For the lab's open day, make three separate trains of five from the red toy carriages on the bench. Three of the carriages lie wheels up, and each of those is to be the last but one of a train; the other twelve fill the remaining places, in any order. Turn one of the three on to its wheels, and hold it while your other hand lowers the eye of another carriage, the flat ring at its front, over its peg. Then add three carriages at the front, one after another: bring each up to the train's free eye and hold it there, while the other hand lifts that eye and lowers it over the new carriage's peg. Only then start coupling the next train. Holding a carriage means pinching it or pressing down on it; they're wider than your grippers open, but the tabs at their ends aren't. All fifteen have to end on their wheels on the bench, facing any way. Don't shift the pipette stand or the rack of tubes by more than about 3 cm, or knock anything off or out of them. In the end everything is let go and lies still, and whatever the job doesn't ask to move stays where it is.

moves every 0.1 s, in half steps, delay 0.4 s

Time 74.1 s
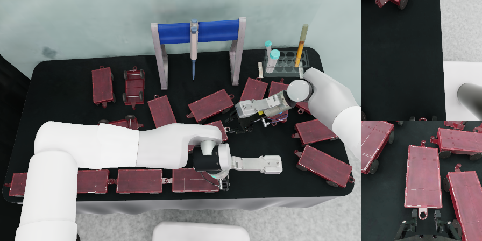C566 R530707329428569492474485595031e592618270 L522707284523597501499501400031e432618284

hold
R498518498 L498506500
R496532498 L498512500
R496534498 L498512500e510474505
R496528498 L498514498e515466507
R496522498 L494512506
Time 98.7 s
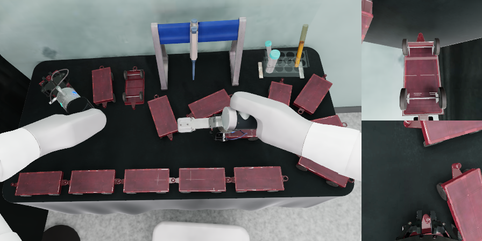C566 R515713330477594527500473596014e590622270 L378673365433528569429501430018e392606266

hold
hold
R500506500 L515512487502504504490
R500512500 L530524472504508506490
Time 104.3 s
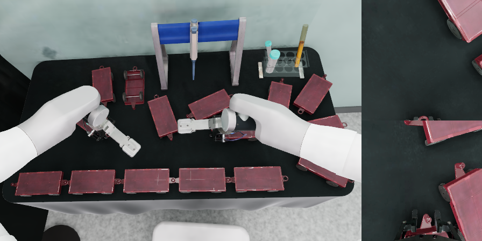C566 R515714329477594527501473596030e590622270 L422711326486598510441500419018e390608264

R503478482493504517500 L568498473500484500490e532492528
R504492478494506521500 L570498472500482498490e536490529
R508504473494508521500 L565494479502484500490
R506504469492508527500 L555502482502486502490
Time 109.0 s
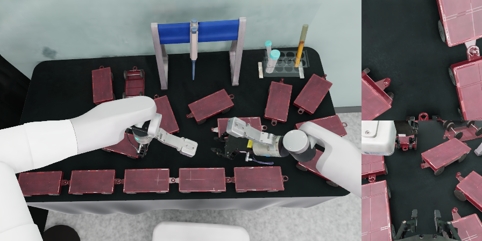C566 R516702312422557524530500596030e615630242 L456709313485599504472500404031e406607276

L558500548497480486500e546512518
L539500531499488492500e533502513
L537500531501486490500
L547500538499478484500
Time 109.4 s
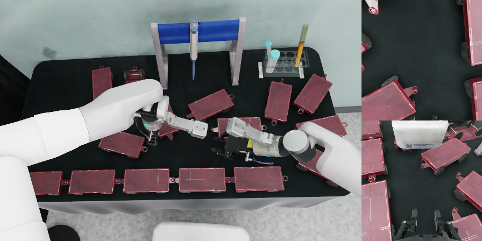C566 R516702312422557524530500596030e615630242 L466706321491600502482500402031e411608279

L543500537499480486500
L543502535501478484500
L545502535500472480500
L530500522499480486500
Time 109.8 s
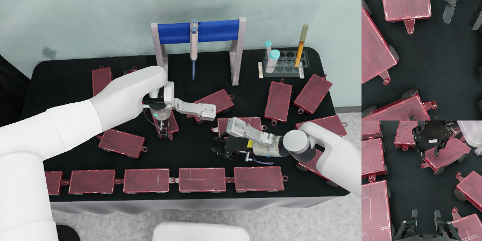C566 R516702312422557524530500596030e615630242 L475706328500600500494500400031e418611282

L524500518501482486500
L528500522503478484500
L519502517501480486500
L513502513501480488500
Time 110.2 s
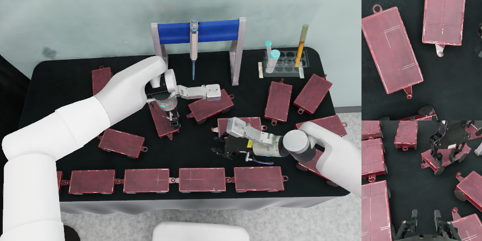C566 R516702312422557524530500596030e615630242 L484706335512599502511500401031e421616282

L513500513503480488500
L513500509503482488500
L510502505501488490500
L504506504501490492500
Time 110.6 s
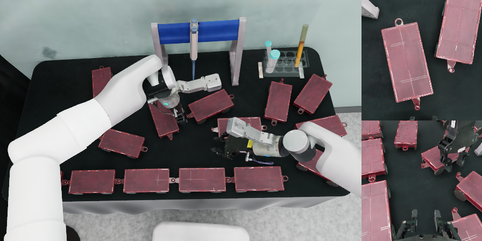C566 R516702312422557524530500596030e615630242 L489706339521598506524501403031e421621281

L504510504501490492500e492508495
L504514502501488492500e494508494
L502512504502492496500
L500506500
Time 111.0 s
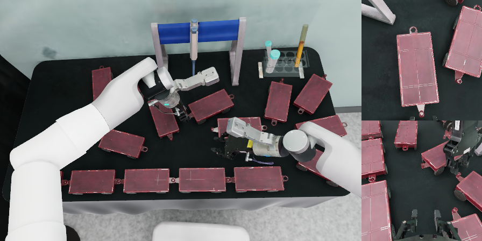C566 R516702312422557524530500596030e615630242 L492706341528595511534501406031e419625280

hold
hold
hold
L502512502
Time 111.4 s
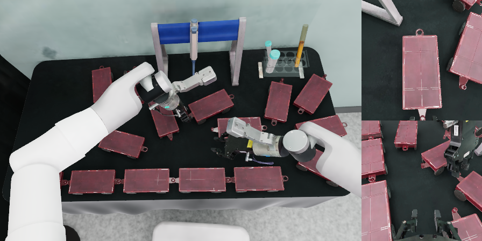C566 R516702312422557524530500596030e615630242 L493708342531594514540500408031e418627279

L504522504
L506526502
L504522500
L502516500
L502516500
L502516502
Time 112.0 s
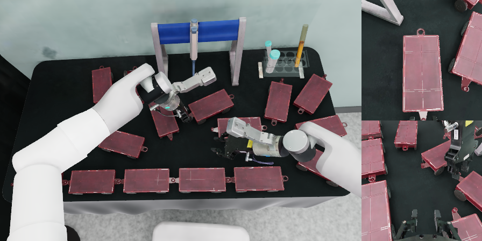C566 R516702312422557524530500596030e615630242 L493710342532594514541500409031e419628279

L502518500
L502514500
L502508500
hold
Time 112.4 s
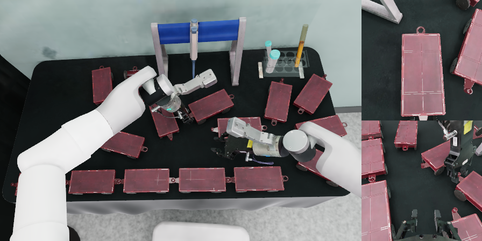C566 R516702312422557524530500596030e615630242 L494713343532594514541500409031e420629279

hold
hold
R478502500 L500500500502500500469
R458504501 L500500500500500500469
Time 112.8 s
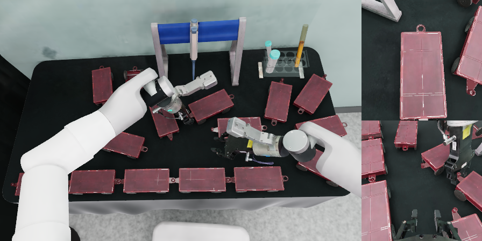C566 R516702312422557524530500596030e615630242 L494715343532594514541499409031e421630279

R436504499 L500500498500500500481
R428504500 L498500500500500500484
R444502498 L500500500500500500484
R442504499 L498500500500500500484
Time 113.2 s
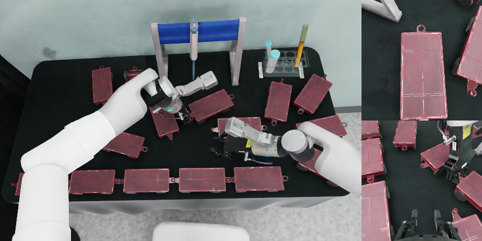C566 R514702312422558525530500595030e614631243 L494716343532594514541500409019e421630279

R434508503
R430504500
R434504501 L500478500
R428506502 L500458500
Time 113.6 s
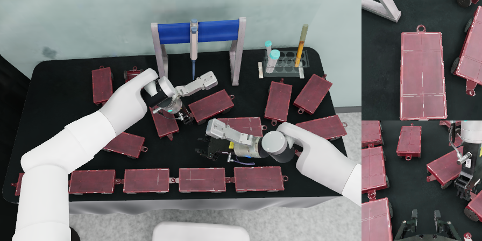C566 R502703312422557524530500596030e609635248 L494716343532594514541500409017e421630279

R448504500 L502462502
R458502499e473522508 L492454501
R458504503e471524510 L481440493
R458500499 L484442499e472458500
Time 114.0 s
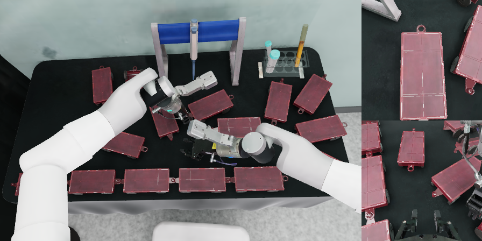C566 R489704313422558524530500595030e602639253 L494714342531594514541500409017e420630279

R466500501 L465470493502502500490e463466493
R466500505 L439490487502506502490
R462500501 L424496482
R468500501 L426496484500504500490
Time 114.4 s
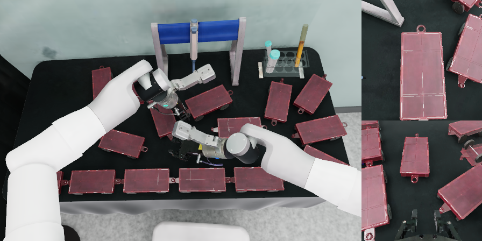C566 R480705312422557524529500596030e596643256 L492704342531594513541499409017e416625278

R474500502 L430498481
R478500502 L428498482500504500490
R478500502 L428498482500506500490
R480500502 L426498484
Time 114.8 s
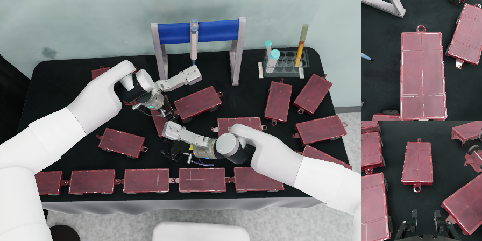C566 R473705313422557524529500596030e591645258 L480702339532594513538500408017e406620275

R480500502 L428498482500504500490
R480500502 L428498480
R478500502 L428498482500504500490
R480500502 L428498482500504500490
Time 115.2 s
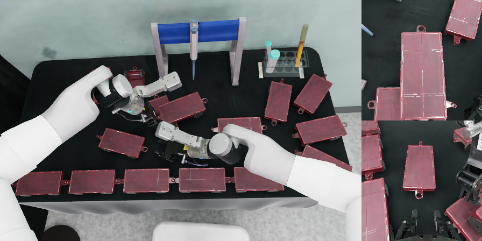C566 R469705313422557524529500596030e588646260 L466702335532594512535500406017e396617269

R480500502 L428498482500504500490
R482500501 L428498482500504500490
R482500501 L428498484500504500490
R486502501 L428498484502504498490
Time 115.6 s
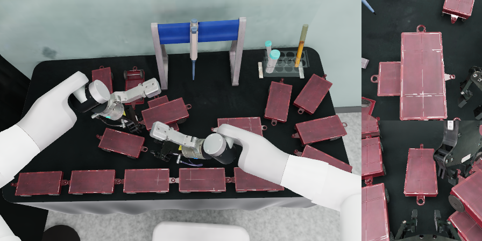C566 R465705313422557524529500596030e585647261 L451702331532594511532500405017e388614262

R488502501 L426498484502502500490
R488504501 L424500482500502500490
R488504501 L428498482500504500490
R490504501 L424500484
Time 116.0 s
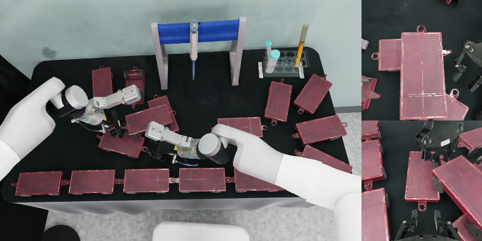C566 R462705313422557524529500596030e582648262 L437702327533594509528500404017e382612254

R490504501 L426498484500502500490
R490506499 L426500484500504500490
R488506499 L426500484
R488506499 L424500482500502500490
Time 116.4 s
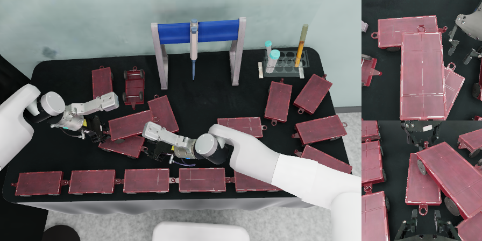C566 R460706313422557524529500596030e580648262 L423702323533594509525500403017e378611247

R490504501 L424500482500504500490
R492504499 L424500482
R492504499 L426500482500502500490
R494502498 L426500482500504500490
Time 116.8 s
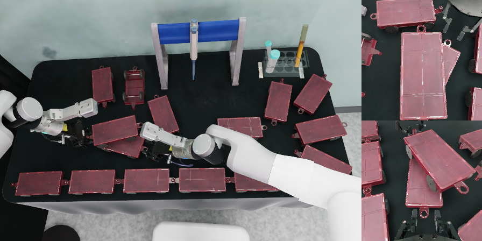C566 R458706313422557524530500596030e579649263 L408702319534594508522500402017e375610242

L426502482498506500490
L426502480498504502490
L424502482500506502490
L426500482500508500490
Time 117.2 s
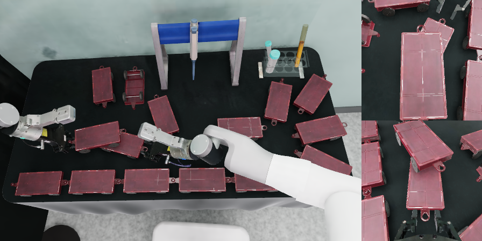C566 R457707313422557524530500596030e578649263 L394701316534594507518500402017e374610238

L426502482500506500490
L435510485500510500490
L443518484500512500490
L455518488498510500490
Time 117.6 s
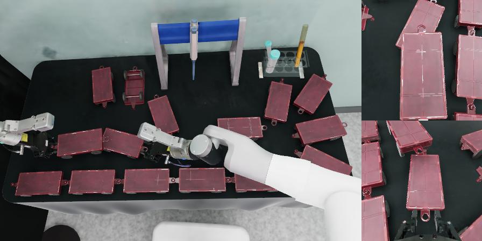C566 R457707313422557524530500596030e577649263 L379702312534594504513500401017e374610238

L463516491498508500490
L478510498
L492516499
L502520500500502500490
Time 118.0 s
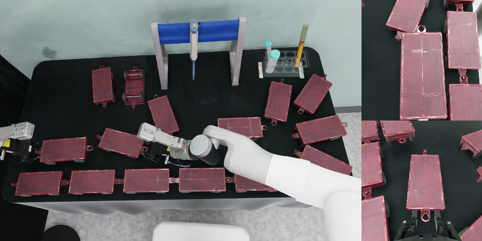C566 R457707313422557524530500596030e577649263 L366703308535594502505500400017e375612241

L506520500
L506518500
L504516500500502500490
L504516500
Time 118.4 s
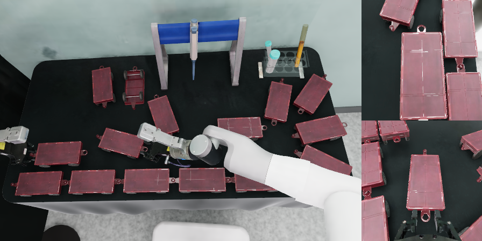C566 R457707313422557524530500596030e577649263 L362706307534594500502500400017e377614244

L504516502500504498490
L504512500e507498515
L504506500e505492510
hold
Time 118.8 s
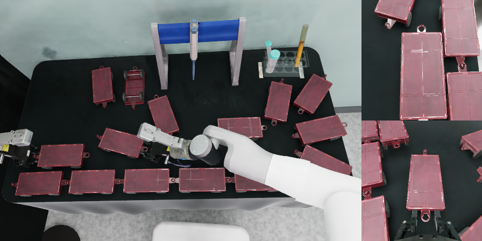C566 R457707313422557524530500596030e577649263 L362710307534594500501500400017e378616246

L504498506
L504500506
L504500504
hold
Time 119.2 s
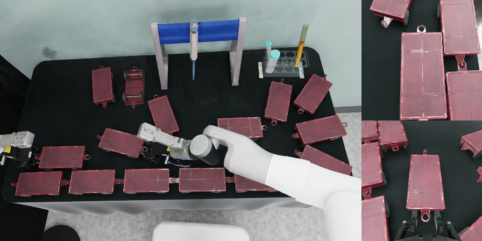C566 R457707313422557524530500596030e577649263 L362712306535594499499499400017e379616248

hold
hold
hold
R498512502
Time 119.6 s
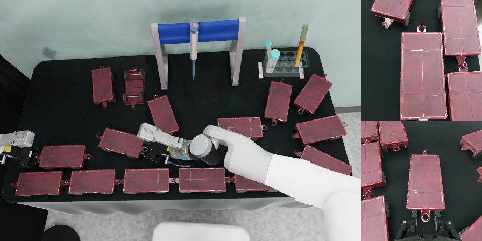C566 R457707313422557524530500596030e577649263 L363712307535594499499499400017e379616248

R496522502
R496524498
R496520496
R496516498
R498516498
R498516498
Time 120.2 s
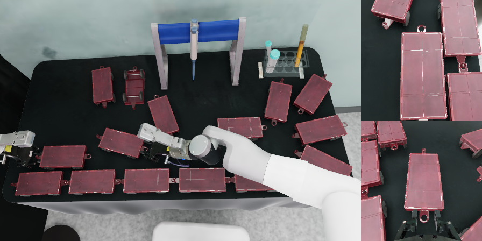C566 R456709314422557525530500595030e576650263 L363712307535594499499499400017e379616248

R498516496
R498512496
R498506496
hold
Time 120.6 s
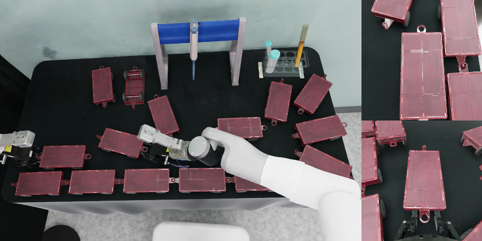C566 R456712314422557525530500595030e575651263 L363712307535594499499499400017e379616248

hold
hold
hold
hold
